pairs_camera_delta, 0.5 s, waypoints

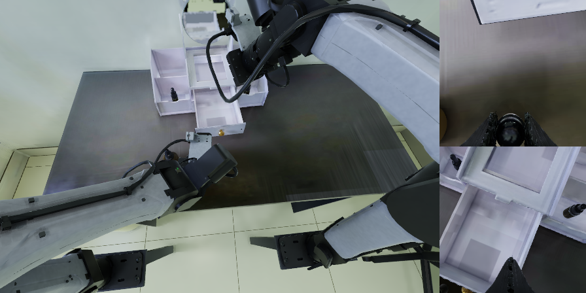R 44 -181 457, -32 -5 95, 86 -43 27, 0. L -54 45 545, 0 -20 98, 100 4 1, 22. Camera 568, 4 -44 -90

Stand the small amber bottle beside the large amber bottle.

R: position x=+3 y=+9 z=+13 rotation rx=-2.4 ry=+2.1 rz=-0.6 | L: position x=-2 y=-5 z=-1 rotation rx=+2.0 ry=-0.9 rz=-0.9 grip=-8
